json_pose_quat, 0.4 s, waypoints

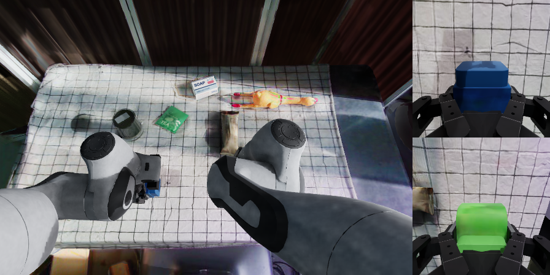R 410 -84 127, -1 21 -98, -100 -7 0, 60. L 383 198 86, -1 -5 -100, -100 -6 1, 60. Camera 208 -19 858, 42 4 -91, 5 -100 -2
{"right": {"position": [0.410, -0.084, 0.127], "rotation": [0.074, -0.727, 0.678, 0.076], "gripper": 0.060}, "left": {"position": [0.383, 0.198, 0.086], "rotation": [0.022, 0.729, -0.684, 0.016], "gripper": 0.060}}

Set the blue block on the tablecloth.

{"right": {"position": [0.430, -0.088, 0.052], "rotation": [0.000, -0.733, 0.680, -0.001], "gripper": 0.020}, "left": {"position": [0.371, 0.246, 0.062], "rotation": [-0.061, 0.732, -0.676, -0.065], "gripper": 0.020}}
